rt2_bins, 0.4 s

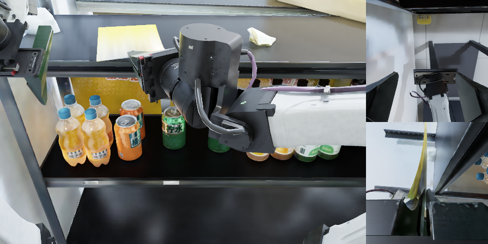R 254 77 349, 92 40 4, 6 -4 -100, 3. L 190 272 308, 44 -2 -90, -2 -100 1, 87. Camera -246 -4 566, 81 0 -58, 0 -100 0

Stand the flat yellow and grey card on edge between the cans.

0 121 127 131 126 124 131 255 128 128 128 128 128 128 0
